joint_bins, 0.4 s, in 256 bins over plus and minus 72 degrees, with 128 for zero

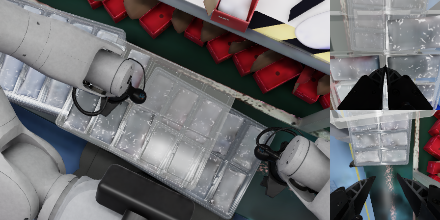R joints -117 36 94 -136 51 40 31, 245 -244 198, 0 0 -100, 100 -8 0, 60. L joints 143 46 -112 -133 -65 42 -12, 252 187 153, 1 0 -100, -100 0 -1, 3. Camera 114 -10 1125, 16 8 -98, 43 -90 0

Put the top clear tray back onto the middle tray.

128 128 128 128 128 128 128 185 152 158 95 139 90 140 154 0
